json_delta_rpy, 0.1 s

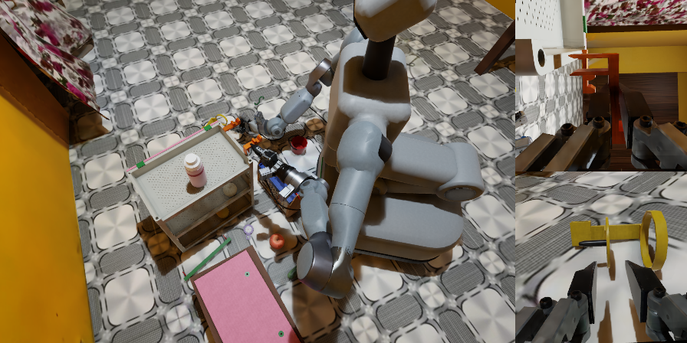R 554 -290 75, 91 -15 -37, -21 -97 -10, 26. L 342 86 462, 83 -56 0, 0 0 100, 8. Camera 208 707 1366, 9 -49 -87, -98 -18 0

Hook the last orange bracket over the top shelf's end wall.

{"left": {"position": {"x": 0.7, "y": -0.3, "z": -2.0}, "grip": 0.00}}
